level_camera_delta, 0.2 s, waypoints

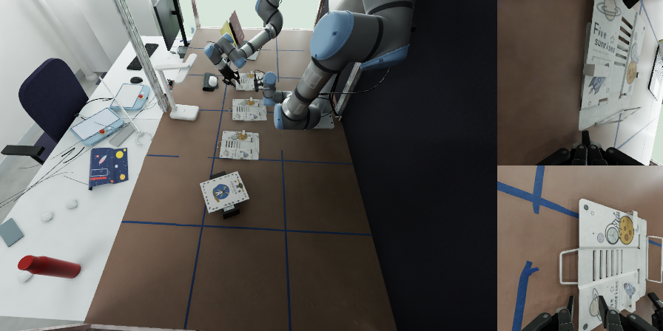R -93 983 1371, 53 85 4, 85 -53 6, 41. L 136 990 1339, 3 72 70, -14 -69 71, 0. Camera 1008, 0 84 55, 100 0 0

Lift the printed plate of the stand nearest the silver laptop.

R505499500500500500499 L500503500500500500499
